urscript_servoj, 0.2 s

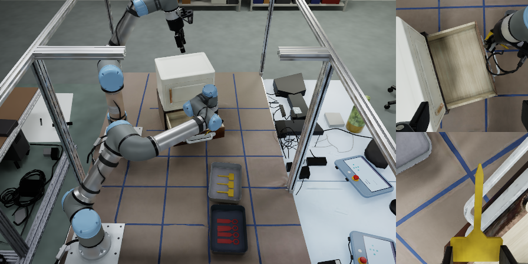R joints 126 -47 46 -101 -84 160, 582 247 240, 8 22 -97, -83 55 6, 47. L joints -73 -91 -32 -132 86 16, 426 336 692, 26 0 -97, -1 -100 0, 87. Camera 496 -1158 1490, 0 74 -68, 100 0 0
servoj([2.1955, -0.8197, 0.8114, -1.7653, -1.4709, 2.7926]) # right
rq_move(120) # right
servoj([-1.2795, -1.5904, -0.5668, -2.3029, 1.5023, 0.2859]) # left
rq_move(2) # left

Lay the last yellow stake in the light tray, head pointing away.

servoj([2.1143, -0.8201, 1.0064, -1.9859, -1.5578, 3.0592]) # right
rq_move(236) # right
rq_move(0) # left
